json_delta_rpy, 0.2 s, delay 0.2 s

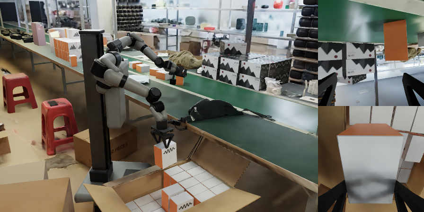R 337 -445 434, 4 0 -100, 72 -70 3, 61. L 390 409 587, 33 80 -50, -91 41 5, 88. Camera 455 -1688 1092, -10 93 -34, 99 11 0

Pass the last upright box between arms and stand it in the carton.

{"right": {"position": {"x": 0.2, "y": -9.0, "z": -21.2}, "rotation": {"roll": -0.3, "pitch": 0.4, "yaw": -2.2}, "grip": 0.23}, "left": {"position": {"x": -0.5, "y": 25.8, "z": -4.0}, "rotation": {"roll": -1.6, "pitch": -0.8, "yaw": 5.4}, "grip": 1.00}}
